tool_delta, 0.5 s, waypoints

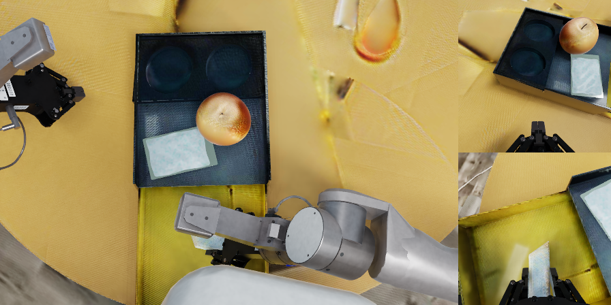R -17 982 134, -52 85 11, 25 2 97, 29. L -217 907 336, 66 71 25, 36 0 -93, 0. Camera 1046, 0 96 26, 100 0 0

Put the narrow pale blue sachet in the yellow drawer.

R496490520496500499493
